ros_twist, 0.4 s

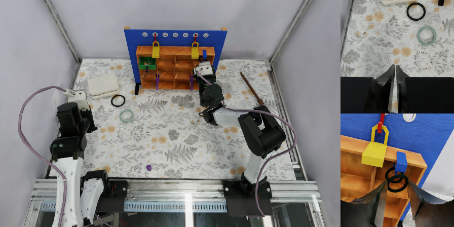R 483 -124 262, 97 5 26, -2 -97 25, 35. L 227 343 227, 81 13 -56, 15 -99 -2, 4. Camera -176 25 981, 50 0 -87, 0 -100 0

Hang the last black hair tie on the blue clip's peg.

right_twist: {linear: {x: 0.030, y: 0.001, z: 0.000}, angular: {x: 0.00, y: 0.00, z: 0.00}}
right_gripper: {position: 0.022}
left_twist: {linear: {x: 0.000, y: 0.000, z: 0.000}, angular: {x: 0.00, y: 0.00, z: 0.00}}
left_gripper: {position: 0.003}
